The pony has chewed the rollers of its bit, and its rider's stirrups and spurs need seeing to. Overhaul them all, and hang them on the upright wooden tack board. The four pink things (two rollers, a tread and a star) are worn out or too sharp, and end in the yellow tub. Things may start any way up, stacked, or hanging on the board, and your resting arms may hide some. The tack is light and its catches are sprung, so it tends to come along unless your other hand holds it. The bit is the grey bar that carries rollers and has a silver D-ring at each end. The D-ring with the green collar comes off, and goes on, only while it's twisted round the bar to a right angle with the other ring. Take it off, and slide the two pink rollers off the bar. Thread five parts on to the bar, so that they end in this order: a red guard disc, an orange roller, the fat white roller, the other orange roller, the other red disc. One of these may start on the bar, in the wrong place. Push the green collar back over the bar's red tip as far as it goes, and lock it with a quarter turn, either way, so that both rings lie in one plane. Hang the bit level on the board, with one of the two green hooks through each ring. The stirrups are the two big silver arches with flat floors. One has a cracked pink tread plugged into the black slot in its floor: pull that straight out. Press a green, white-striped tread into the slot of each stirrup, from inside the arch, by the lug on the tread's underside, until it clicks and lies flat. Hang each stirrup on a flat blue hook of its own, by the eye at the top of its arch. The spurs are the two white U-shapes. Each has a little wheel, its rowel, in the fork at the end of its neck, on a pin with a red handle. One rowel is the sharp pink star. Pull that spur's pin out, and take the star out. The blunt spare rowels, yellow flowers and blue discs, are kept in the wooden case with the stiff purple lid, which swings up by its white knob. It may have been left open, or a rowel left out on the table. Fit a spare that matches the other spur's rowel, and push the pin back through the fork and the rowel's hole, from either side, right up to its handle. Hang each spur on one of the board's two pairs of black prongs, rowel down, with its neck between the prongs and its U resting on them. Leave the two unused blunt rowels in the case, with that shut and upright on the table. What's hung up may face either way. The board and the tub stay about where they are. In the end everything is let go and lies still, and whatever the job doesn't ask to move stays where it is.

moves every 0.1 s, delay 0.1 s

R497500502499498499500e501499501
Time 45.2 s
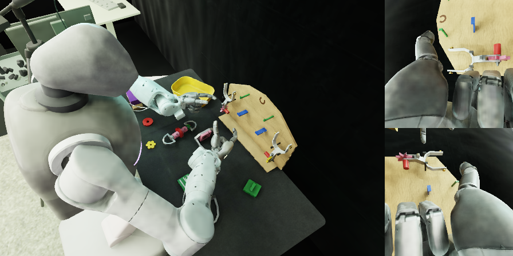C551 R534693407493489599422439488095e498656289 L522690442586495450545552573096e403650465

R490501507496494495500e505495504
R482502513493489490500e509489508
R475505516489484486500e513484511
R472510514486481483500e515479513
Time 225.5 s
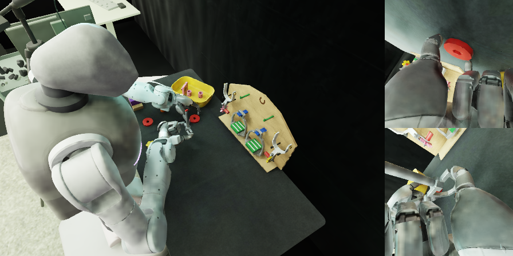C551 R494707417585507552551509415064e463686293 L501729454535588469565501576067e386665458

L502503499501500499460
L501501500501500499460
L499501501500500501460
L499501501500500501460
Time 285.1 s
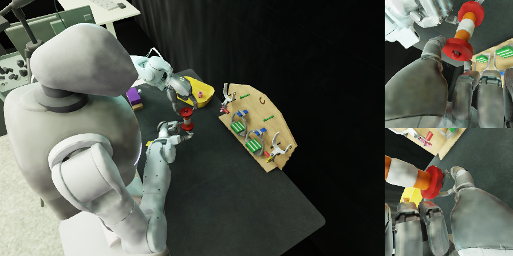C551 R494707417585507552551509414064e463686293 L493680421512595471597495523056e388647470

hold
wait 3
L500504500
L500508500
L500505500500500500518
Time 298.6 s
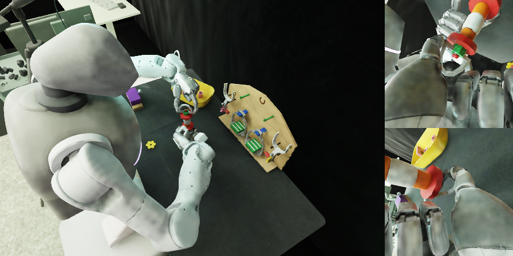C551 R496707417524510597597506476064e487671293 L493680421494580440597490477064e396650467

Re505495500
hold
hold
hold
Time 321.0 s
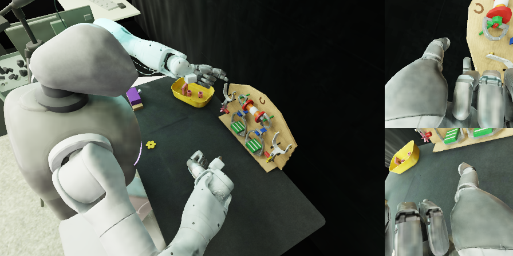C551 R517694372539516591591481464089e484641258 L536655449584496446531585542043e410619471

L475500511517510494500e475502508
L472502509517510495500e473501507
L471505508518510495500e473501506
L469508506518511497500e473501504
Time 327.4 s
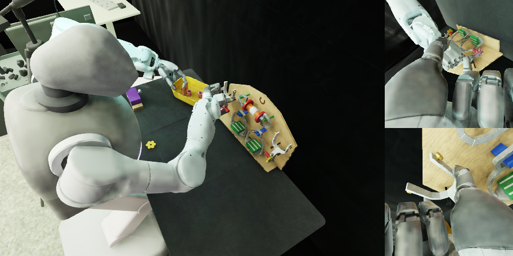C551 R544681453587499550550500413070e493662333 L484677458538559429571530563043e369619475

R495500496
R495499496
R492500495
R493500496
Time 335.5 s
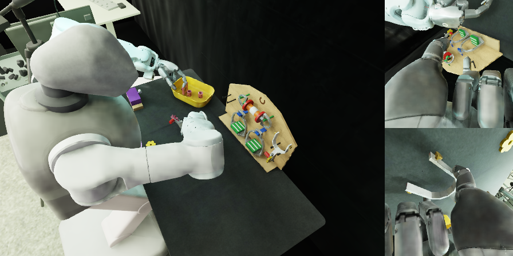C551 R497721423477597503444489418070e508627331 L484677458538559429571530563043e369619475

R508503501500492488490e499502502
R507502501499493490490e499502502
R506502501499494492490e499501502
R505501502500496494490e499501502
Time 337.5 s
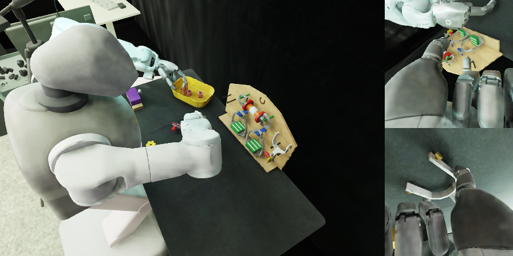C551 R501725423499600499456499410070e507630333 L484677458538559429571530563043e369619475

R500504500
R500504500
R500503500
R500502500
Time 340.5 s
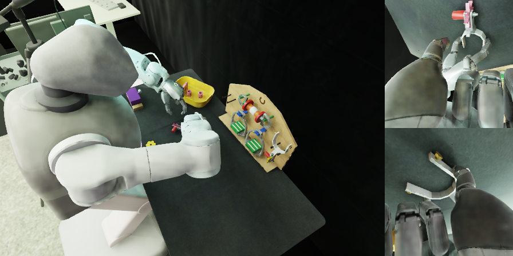C551 R502727424499600499456499410070e507632334 L480703437503594467600499506043e387622476

L494521486515522498500e517504498
L494519488514520498500e516503498
L495517490512517498500e514502498
L496514492510515498500e512502498
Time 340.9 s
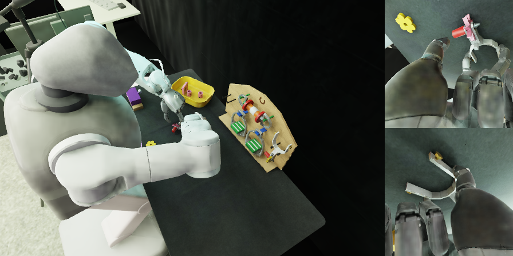C551 R502727424499600499456499410070e507632334 L478711432499599486597498477043e394624475

L497511494508513498500e509502498
L498507496505509498500e507501499
L499504497503505499500e504501499
Le502501500
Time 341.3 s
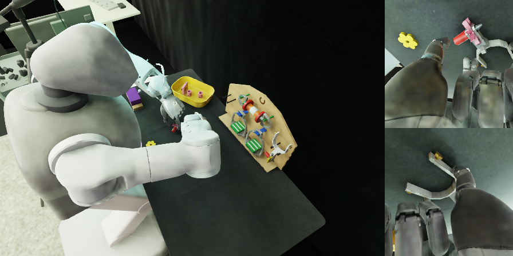C551 R502727423499600499456499410070e507632334 L476716430501600499591499458043e398624474

hold
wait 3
L499506500500500501496
L499511500
L500512499499500501500
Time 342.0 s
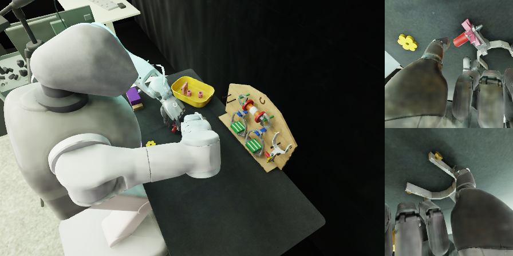C551 R502727423499600499456499410070e507632334 L476718429500600500590500457042e399625474

L500512499
L500511499500500501500
L500510500
L500509500
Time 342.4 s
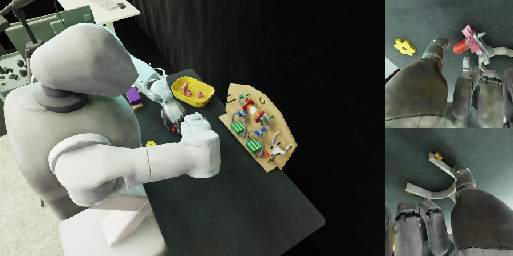C551 R502727423499600499456499410070e507632334 L476723429498600500590501457042e401627473

L500508500
L500504500500500500460
L501500500500500500460
L501499500500500500490
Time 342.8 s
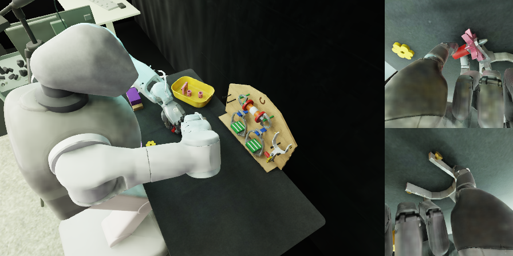C551 R502727423499600499456499410070e507632334 L476726429498600500590502457013e402629473

L501500500500500500490
L501500500500500499490
L499500498
L498499495
L498499493
L497499492
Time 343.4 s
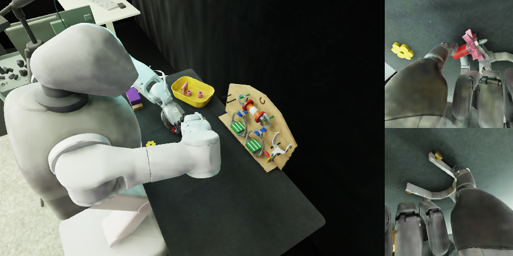C551 R501727423499600499456499410070e507632334 L476726429499600501591501458013e402629473

L498499494
L499500495
L499500495
L498499495
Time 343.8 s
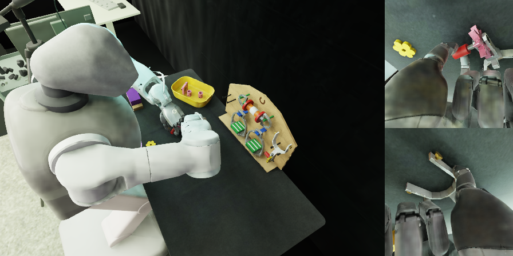C551 R502727423499600499456499410070e507632334 L474726426499600500590501457013e402629473

L499499496
L499500496
L499500496
L499499496
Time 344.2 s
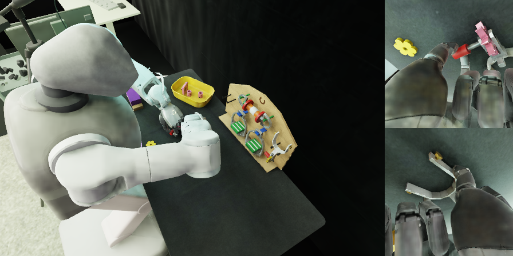C551 R502727423499600499456499410070e507632334 L473726425499600500590501457013e402629473

L499500497
L499500497
L499500498
L499500498
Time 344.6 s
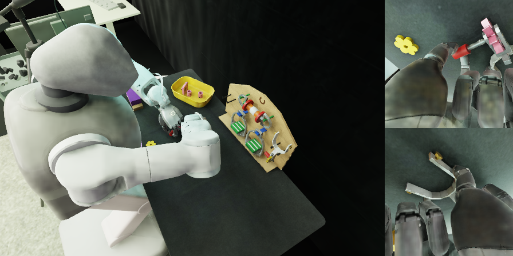C551 R502727423499600499456499410070e507632334 L473725423499600500590501457013e402629473

L499500497
L499500497
L499500497
L498500497
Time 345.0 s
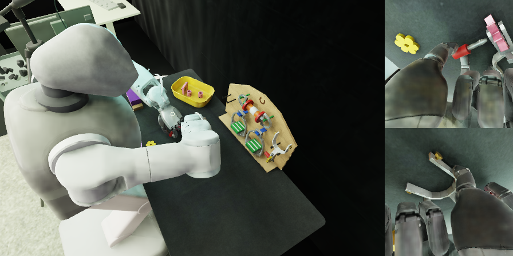C551 R502727423499600499456499410070e507632334 L473725422499600500590501457013e402629473

L499500498
hold
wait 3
L499503499
L499506498
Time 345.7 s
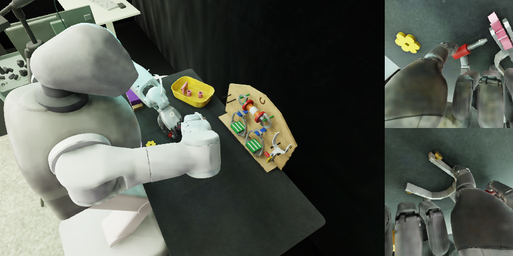C551 R502727423499600499456499410070e507632334 L472725421499600500590501457013e402629473

L499506498
L499506497
L499506497
L499506498
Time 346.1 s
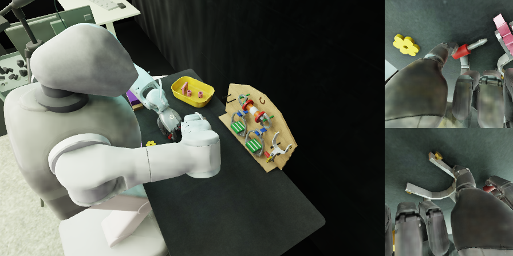C551 R502727423499600499456499410070e507632334 L471728420499600500590501457013e403631472

L500503499499500500520
L500501499499500500520
L500500499500500500513
hold
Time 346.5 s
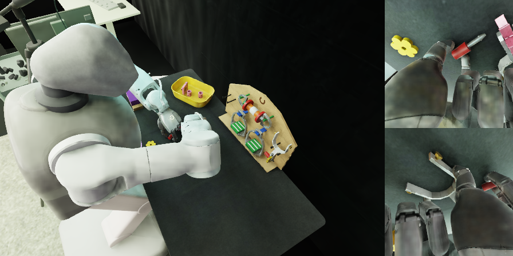C551 R502727423499600499456499410070e507632334 L472729420499600500591501458026e403631472

hold
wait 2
L502482508
L506464516
L512462525
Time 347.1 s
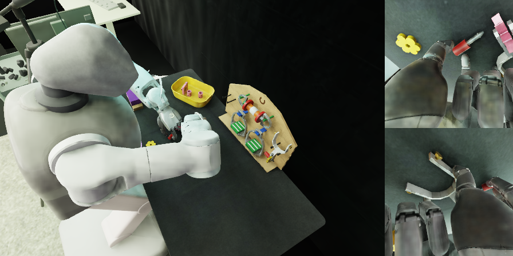C551 R502727423499600499456499410070e507632334 L472724422498600500590502457027e401629473

L513466530
L509481520
L504495508
L502500504
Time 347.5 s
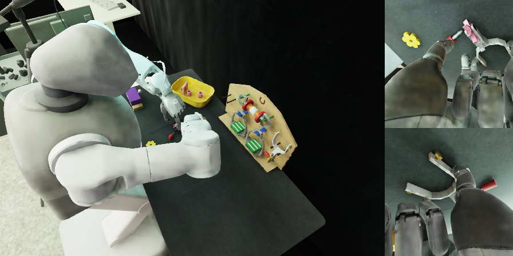C551 R502727423499600499456499410070e507632334 L476713431498600500590501457027e398623475

L503499503
L503499503
L503499503
L503499502
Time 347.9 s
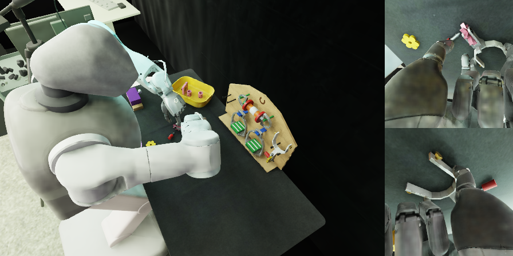C551 R502727423499600499456499410070e507632334 L477713433498600500590502457027e398623475

L503499502
L503500503
L503500503
L502499502500500499500
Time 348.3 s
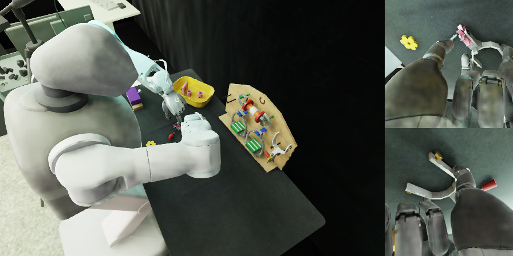C551 R502727423499600499456499410070e507632334 L478713434498600500590502457027e399623475

L502499502
L503499503
L503499503
L502499501
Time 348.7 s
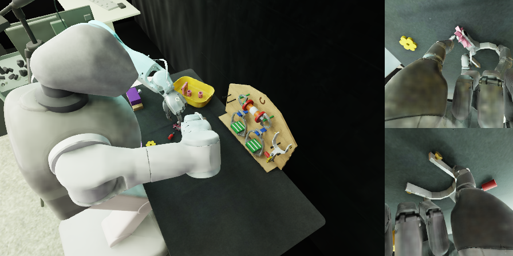C551 R502727423499600499456499410070e507632334 L479713435499600500590501457027e399623474

hold
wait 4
L501505500
L502509499
L501510498
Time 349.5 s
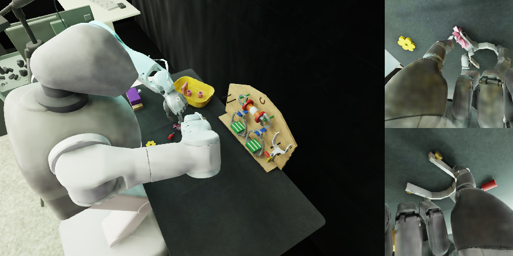C551 R502727423499600499456499410070e507632334 L479714435499600500590501457027e400623474

L501511499
L501510500
L500509500
L500508500
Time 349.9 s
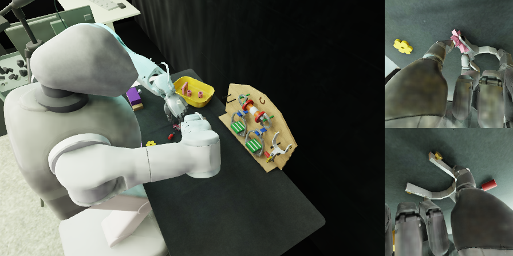C551 R502727423499600499456499410070e507632334 L480718435499600500590501457027e401625474

L500506500
L500503500500500500471
L500501501500500500471
L500501501500500500486
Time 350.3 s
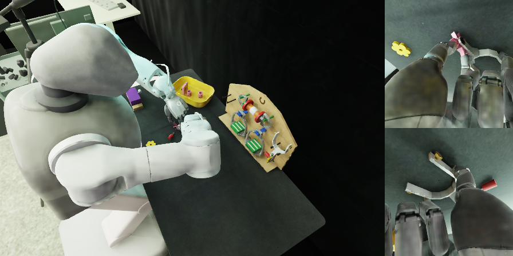C551 R502727423499600499456499410070e507632334 L480721435499600500590501457017e402626473

L499501500500500500486
L499500500500500500486
L500495500
L500489500
L500487501
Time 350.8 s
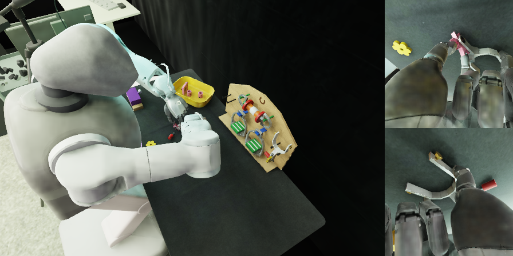C551 R502727423499600499456499410070e507632334 L480719435499600500590501457017e402626473

L499488501
L499488500
L500487500
L500487501
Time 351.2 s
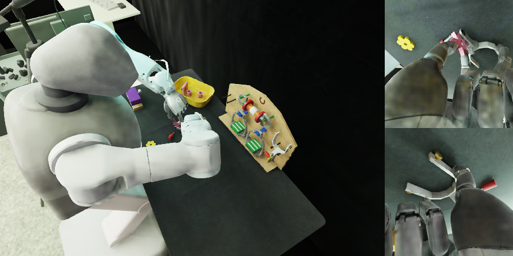C551 R502727423499600499456499410070e507632334 L480713435499600500590501457017e400623474

L500488501
L496483504
L492478507
L491478509
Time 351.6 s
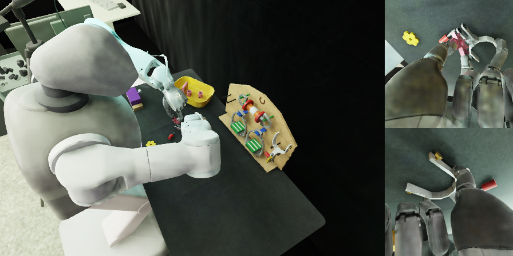C551 R502727423499600499456499410070e507632334 L479706435499600500590501457017e396620475

L491478509
L495487505e492489501
L499497502e500493500
hold
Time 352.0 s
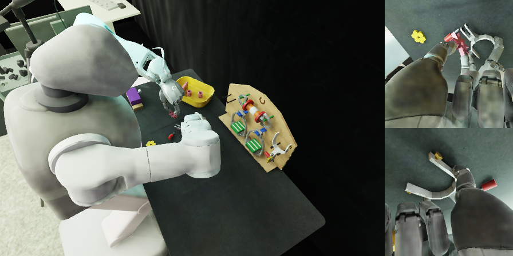C551 R502727423499600499456499410070e507632334 L476699438499600500590501457017e391616476

hold
hold
L503501503500498500490e501501500
L512501513501494499490e504502500
L524502525502489499490e509504499
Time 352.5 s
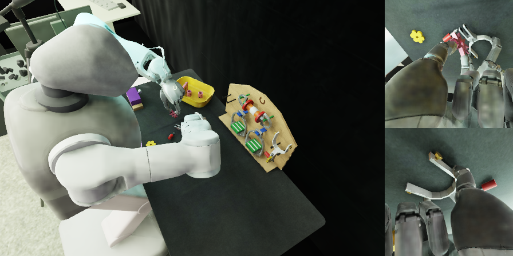C551 R502727423499600499456499410070e507632334 L478700440500600500592500460017e392616476

L533502536503484499490e514507498
L539502544503480498490e516509497
L541502551502476497490e519512496
L540502555502474498490e520514495
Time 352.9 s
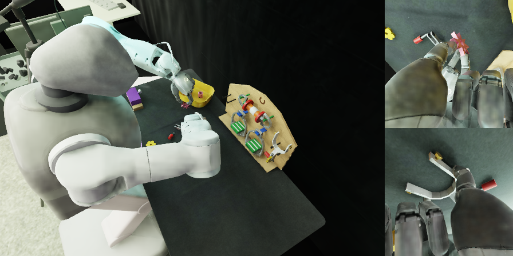C551 R502727423499600499456499410070e507632334 L493700457502600504599498486017e398619475

L536503557501472498490e521516493
L530504556499471498490e521517492
L522507555498472499490e520517491
L514510550497473500490e519517491
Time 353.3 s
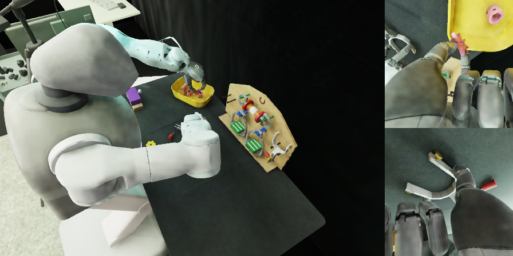C551 R502727423499600499456499410070e507632334 L508701483504600506595495530017e407626472

L506512543497474501490e516517491
L500514536496477501490e513515491
L496514528496482501490e511513492
L495511519497487502490e507510494
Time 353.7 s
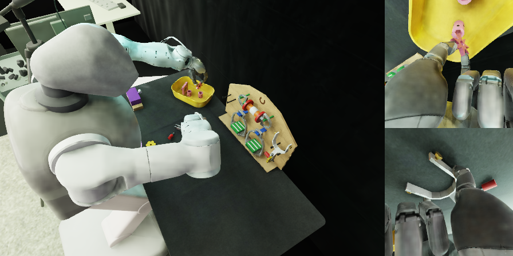C551 R502727423499600499456499410070e507632334 L510706502502600502578498563017e413633468

L496507510498492502490e504506496
L498503503e501502499
hold
hold
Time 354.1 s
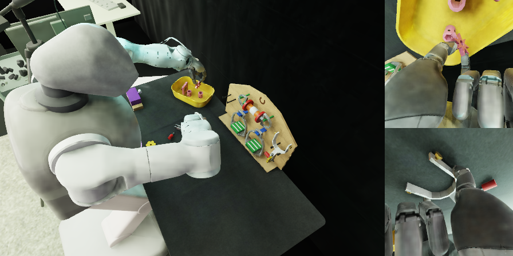C551 R502727423499600499456499410070e507632334 L509708506500600499571501571017e416635466

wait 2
L499506500
L500512500
L501514499
L501513499
L500513500
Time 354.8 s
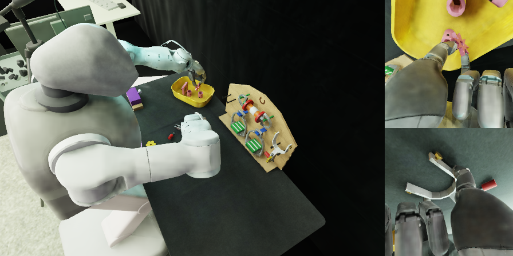C551 R502727423499600499456499410070e507632334 L509713506499600499571501571017e417637465

L500514499
L500508499500501499520
L501501500500501499520
L500500501500500500513
